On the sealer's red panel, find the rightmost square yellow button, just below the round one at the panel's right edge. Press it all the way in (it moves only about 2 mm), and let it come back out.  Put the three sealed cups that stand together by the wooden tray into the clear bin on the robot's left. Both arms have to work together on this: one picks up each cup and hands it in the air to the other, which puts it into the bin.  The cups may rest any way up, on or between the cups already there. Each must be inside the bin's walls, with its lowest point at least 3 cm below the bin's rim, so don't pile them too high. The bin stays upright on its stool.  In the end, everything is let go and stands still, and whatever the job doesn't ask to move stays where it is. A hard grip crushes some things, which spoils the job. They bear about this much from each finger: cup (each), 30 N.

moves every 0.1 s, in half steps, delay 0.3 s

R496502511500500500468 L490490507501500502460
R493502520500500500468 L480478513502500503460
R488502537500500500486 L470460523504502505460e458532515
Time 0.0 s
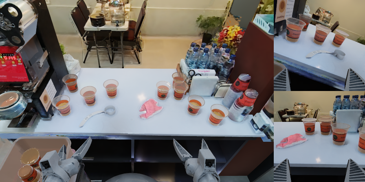C543 R562674355499534594600501501119e542637192 L436678353501537593593465513119e449636190

R485504549 L463448531505502506460e444544523
R487500548 L470452530506504508460
R487500548502502499500 L470450530506502505460
R483502551 L466448534506502505473e453552541
R485502552 L464442535508502507493e440550546
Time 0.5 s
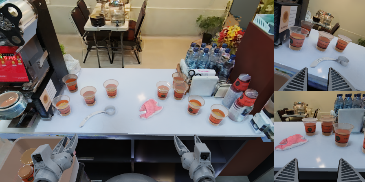C543 R559675362499535594600501501086e543646199 L428672357500536593594469512035e442642194

R486502554 L463446534506504508500
R484502555 L461446535506502508500
R484500555 L462444536506502508500e436544562
R486500554502502499500 L462442536506502508500e420526557
R486502554 L457446536506502511500
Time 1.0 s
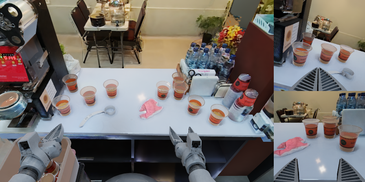C543 R555676374500535594600501500086e544659211 L418660364499532595596474509000e432654205

R485502552 L458446535506502508500
R485500552 L458446535506502508500e419492539
R486502554500502500500 L457444533506502508500e410470527
R486502554 L456448531505502509500
R486500554502502499500 L456448531505502509500
